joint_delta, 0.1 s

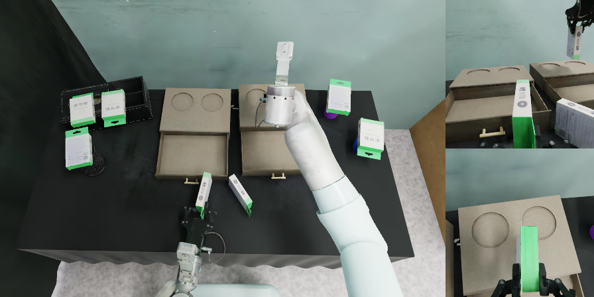R joints 61 8 -39 -60 82 53 -67, 680 -122 192, 63 -13 -76, -12 -99 7, 20. L joints 24 13 33 -99 4 -21 28, 368 94 84, 99 -11 1, -11 -99 1, 20. Camera 150 4 916, 44 4 -90, 5 -100 -2

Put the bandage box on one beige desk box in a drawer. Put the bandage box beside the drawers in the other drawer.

R498505501488507504494494 L514506500485499505502494
